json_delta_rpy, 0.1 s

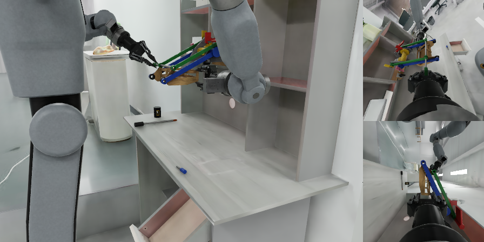R 471 10 284, -1 100 -2, 3 2 100, 41. L 381 205 313, 57 -60 -56, -71 -1 -71, 15. Camera 25 -881 410, 38 88 -28, 92 -40 0

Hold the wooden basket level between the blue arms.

{"right": {"grip": 0.00}, "left": {"position": {"x": 0.1, "y": -1.4, "z": 0.0}, "rotation": {"roll": -0.1, "pitch": 0.0, "yaw": -0.1}, "grip": 0.00}}
